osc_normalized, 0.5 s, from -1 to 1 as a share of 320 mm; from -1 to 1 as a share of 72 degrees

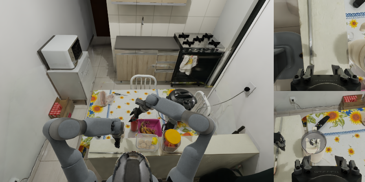R 508 17 365, 8 54 -84, 99 -14 0, 62. L 341 106 236, -1 -1 -100, 100 -7 -1, 46. Camera -101 3 1313, 70 -4 -72, -3 -100 3

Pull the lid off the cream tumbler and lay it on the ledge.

[0.000, 0.000, 0.000, 0.000, 0.000, 0.000, -0.22, 0.338, 0.264, 0.037, -0.051, 0.004, -0.038, 0.09]
